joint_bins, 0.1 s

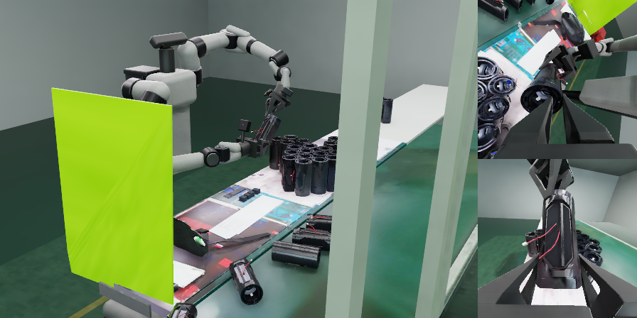R joints -3 38 -48 -130 14 2 -25, 326 151 213, 18 98 2, 98 -18 7, 63. L joints -88 84 -81 -110 67 44 -66, 317 216 305, -5 -71 -71, -70 -48 53, 16. Camera 1313 -1445 828, -53 77 -34, 82 57 0

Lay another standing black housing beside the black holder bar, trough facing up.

128 128 128 128 128 128 128 63 128 128 128 128 128 128 128 0
